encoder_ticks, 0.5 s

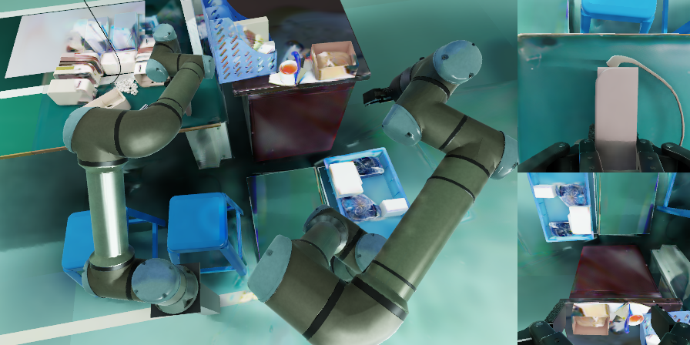R joints 45 -126 111 -97 -71 -41, 378 -371 414, 47 0 -88, -1 100 -1, 88. L joints 77 -45 64 -110 -90 -15, 781 260 71, 0 0 -100, -5 100 0, 32. Camera -151 20 1089, 45 -3 -89, -11 -99 -2
2561,612,3310,950,1239,1580,88,2925,1533,2780,796,1021,1873,32

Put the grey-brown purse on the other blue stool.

2561,612,3310,950,1239,1580,88,2925,1543,2790,779,1021,1873,0
